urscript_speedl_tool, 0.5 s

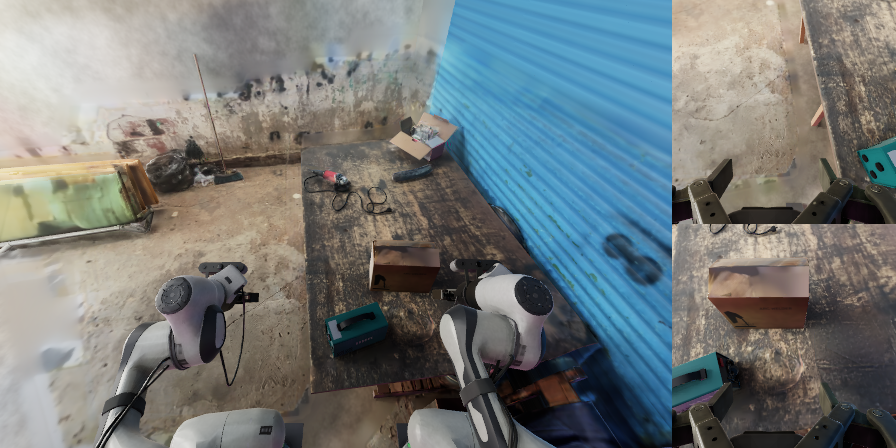R 344 749 415, -1 87 49, 100 3 -3, 88. L -320 759 418, 1 88 47, 100 -1 0, 88. Camera 1149, -1 72 70, 100 2 0

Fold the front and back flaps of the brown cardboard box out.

speedl(in_tool([0.035, 0.033, 0.044, 0.16, 0.00, -0.17]), a=5) # right
rq_move(173) # right
speedl(in_tool([0.044, 0.079, 0.047, -0.14, 0.02, 0.12]), a=5) # left
rq_move(170) # left
